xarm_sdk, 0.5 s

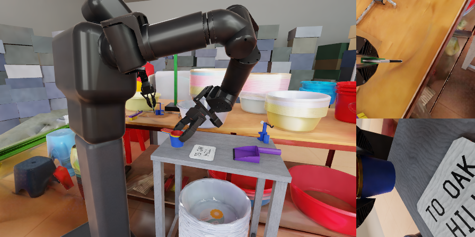R 217 -210 76, -64 29 -71, -41 -91 0, 67. L 436 251 111, 31 4 -95, -78 58 -23, 9. Camera -275 -706 360, 68 68 -28, 71 -71 0
right.set_servo_cartesian([216.5, -210.4, 76.1, -179.8, 45.0, -24.3])
right.set_gripper_position(600)
left.set_servo_cartesian([436.0, 250.8, 111.2, -166.2, 12.1, -124.0])
left.set_gripper_position(79)

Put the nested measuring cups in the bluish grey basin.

right.set_servo_cartesian([216.5, -210.3, 76.1, -180.0, 45.1, -24.5])
right.set_gripper_position(226)
left.set_servo_cartesian([435.3, 232.7, 113.1, -171.5, 15.0, -130.6])
left.set_gripper_position(0)
